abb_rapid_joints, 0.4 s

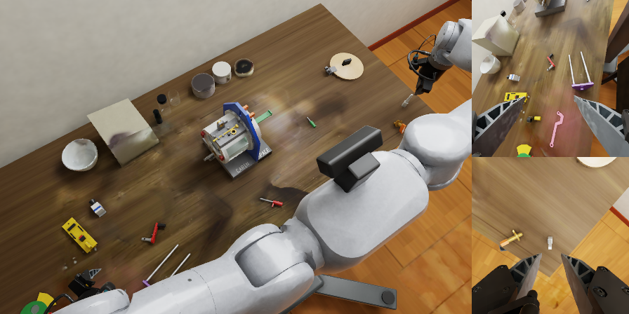R joints -16 2 -20 -61 29 16 58, 220 -650 102, 1 -1 -100, 58 -81 1, 32. L joints 103 32 -25 -93 -34 -48 -3, 217 508 168, 43 -36 -83, -89 -28 -35, 81. Camera -34 286 1134, 35 -23 -91, -56 -83 0
T_ROB_R: MoveAbsJ [-15.6,1.5,-19.8,-61.3,29.4,16.1,58.2], vmax, fine, tool0;
T_ROB_R: g_MoveTo 31.7;
T_ROB_L: MoveAbsJ [102.6,32.3,-24.8,-93.1,-33.8,-48.5,-2.8], vmax, fine, tool0;
T_ROB_L: g_MoveTo 81.2;

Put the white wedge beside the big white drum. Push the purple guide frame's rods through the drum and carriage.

T_ROB_R: g_MoveTo 32.5;
T_ROB_L: MoveAbsJ [80.8,28.5,-8.9,-88.5,-35.4,-46.5,-14.4], vmax, fine, tool0;
T_ROB_L: g_MoveTo 82.2;
